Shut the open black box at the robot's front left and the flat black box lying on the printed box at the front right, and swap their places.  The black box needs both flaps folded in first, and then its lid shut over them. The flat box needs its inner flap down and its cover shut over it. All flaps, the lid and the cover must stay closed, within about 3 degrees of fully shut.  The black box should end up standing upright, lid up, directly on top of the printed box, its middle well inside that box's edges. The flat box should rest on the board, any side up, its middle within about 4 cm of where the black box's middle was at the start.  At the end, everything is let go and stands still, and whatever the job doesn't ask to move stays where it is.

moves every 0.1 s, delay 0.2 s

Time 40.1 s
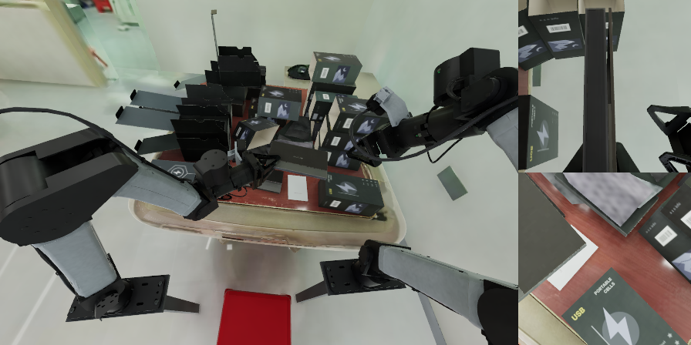C552 R565576334466580549578495562097 L515594339585500552502400496012

R467516498497497498500 L453495492495499504490
R477516499497500498500 L463491492497500502490
R477517500497501498500 L464492491498501502490
R473517500498500497500 L461497489496501503490
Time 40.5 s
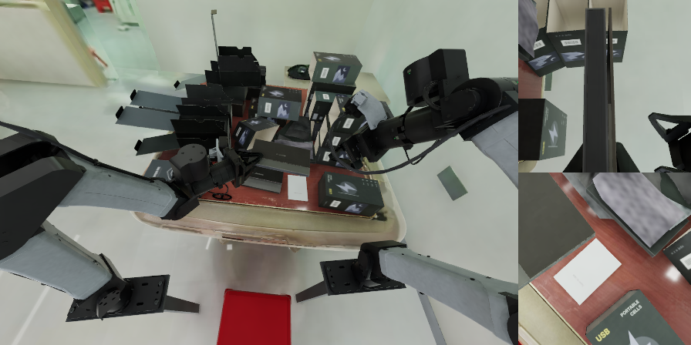C552 R553577333462579547572493569097 L502592339583506555506400501012

R467517499498498497500 L454497489496500504490
R478517500497500497500 L465495489498501502490
R478519502497500496500 L466495488499502503490
R473519502499499496500 L463501488497501504490
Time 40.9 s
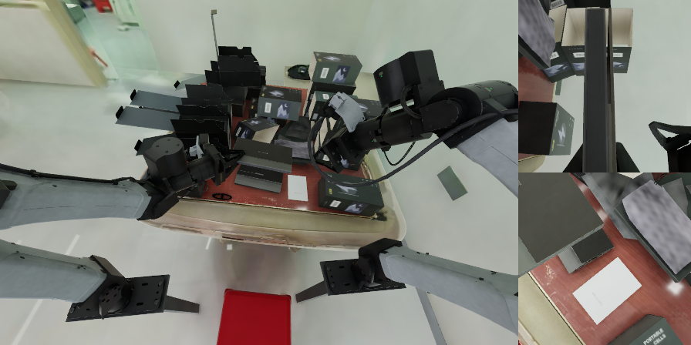C552 R541577332458578546566491575097 L490590339581511558509401507012

R466520501499497495500 L456500487497501505490
R477520501498500495500 L468498487499502503490
R477519503498500495500 L469499486500503503490
R473517504500499496500 L466504486498502504490
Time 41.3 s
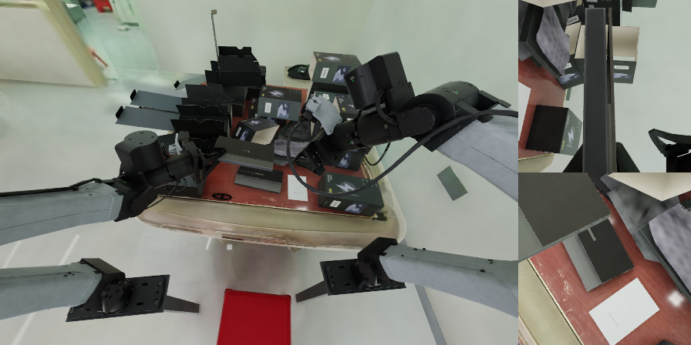C552 R530579331455578544559490580097 L477589338578517560513402512012

R465517503501496496500 L459504486497501505490
R474514503501498496500 L470501486499503503490
R474513504501498496500 L472499486501502502490
R470510505502498497500 L468499487502499501490
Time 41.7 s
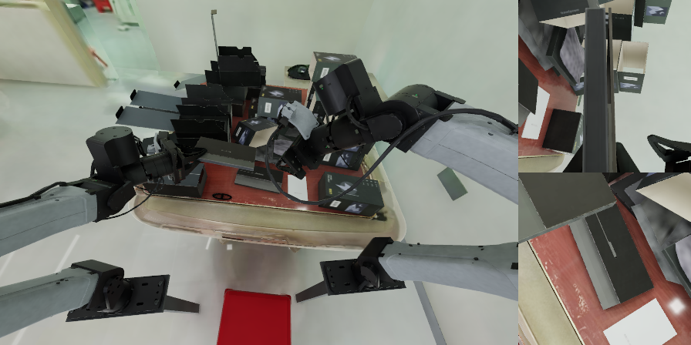C552 R519582330453578540552488584097 L464590337575524562516403518012

R463509505503496497500 L461498487502496501490
R472508505503498498500 L472501487
R471508506503497498500 L473506486500499500490
R467508506504496498500 L469509485499498500490
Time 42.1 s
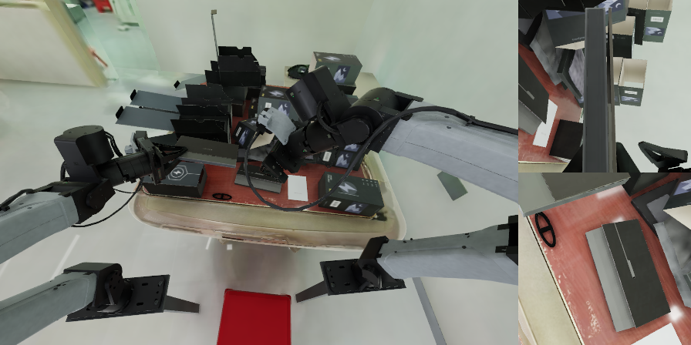C552 R509585329452579537545486588097 L451588337570525567516403519012

R461510505504495498500 L463509485499496501490
R471510504503496497500 L475507486501498501490
R471510505504496497500 L476506486502499501490
R466509506505494497500 L471506486501498500490
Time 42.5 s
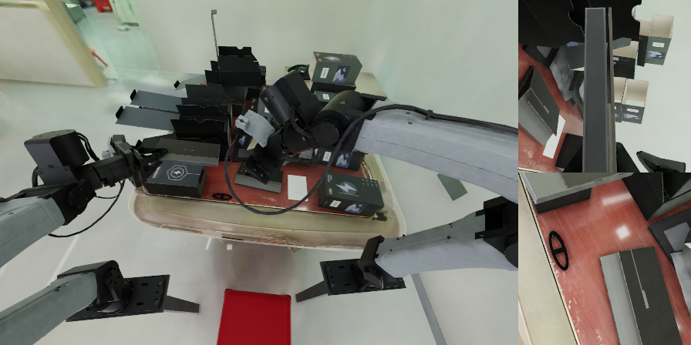C552 R498587329449579535538484591097 L438589335564527572515404523012

R460511505505493497500 L464507486500496500490
R470512505504495497500 L476503488502499501490
R470512505504494497500 L476499491504499502490
R466511505505493497500 L471497492504498502490
